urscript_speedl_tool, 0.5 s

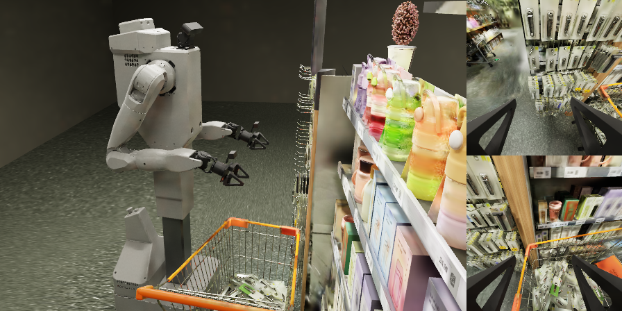R 48 728 1678, 90 33 -28, -30 1 -95, 89. L 179 727 2158, 90 33 -27, -29 -1 -96, 89. Base. Camera 1764, 0 34 94, 100 0 0

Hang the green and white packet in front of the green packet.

speedl(in_tool([0.000, 0.000, 0.000, 0.00, 0.00, 0.00]), a=5) # right
rq_move(2) # right
speedl(in_tool([0.000, 0.000, 0.000, 0.00, 0.00, 0.00]), a=5) # left
rq_move(3) # left
set_base([0.044, 0.024, 0.017])
